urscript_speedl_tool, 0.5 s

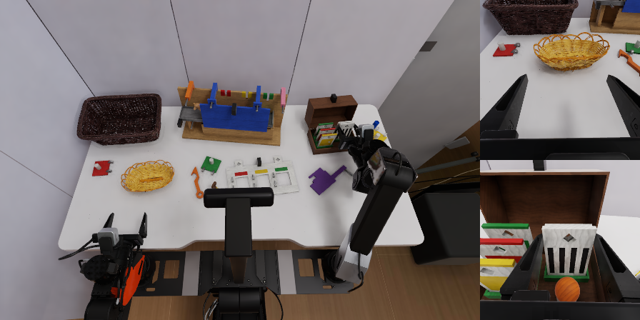R 404 770 585, -13 11 99, 99 1 13, 56. L -337 759 239, -3 14 99, 100 -1 3, 94. Camera 855, 0 87 50, 100 0 0

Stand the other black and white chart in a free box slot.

speedl(in_tool([0.003, 0.000, -0.001, 0.00, 0.00, 0.00]), a=5) # right
rq_move(214) # right
speedl(in_tool([0.000, 0.000, 0.000, 0.00, 0.00, 0.00]), a=5) # left
rq_move(0) # left
